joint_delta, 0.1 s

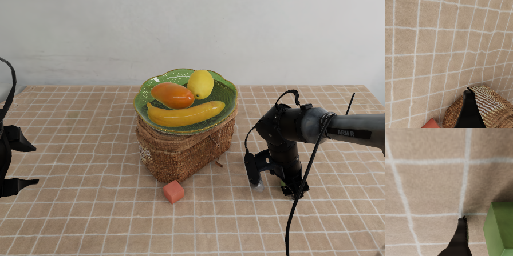R joints 24 118 -78 -25 65 -54, 360 -224 18, 3 -40 -92, 100 4 2, 66. L joints -2 58 -52 0 56 -101, 259 294 210, 53 0 -85, 84 16 52, 48. Camera 15 27 516, 74 -1 -67, 0 -100 1

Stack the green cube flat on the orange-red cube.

R500500500500500500495 L500500500500500500501
